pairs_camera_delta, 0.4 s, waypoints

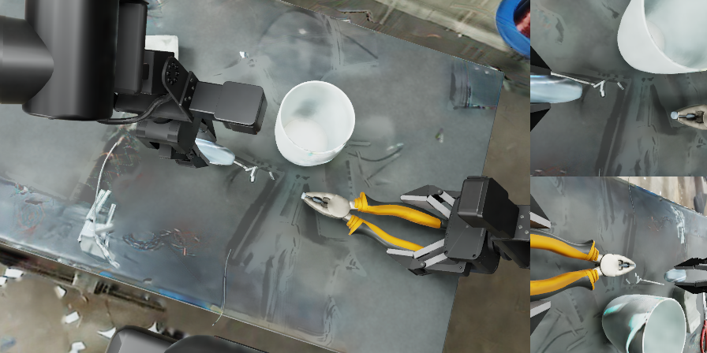R 178 66 814, -74 -3 67, 30 -91 29, 68. L -86 -38 833, 25 34 91, -25 93 -28, 26. Camera 860, 8 -26 -96

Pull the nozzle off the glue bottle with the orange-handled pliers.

R: position x=+9 y=-63 z=-71 rotation rx=+0.1 ry=+4.8 rz=-1.6 grip=-38 | L: position x=-69 y=-84 z=+7 rotation rx=+0.7 ry=-0.3 rz=-1.1 grip=-26
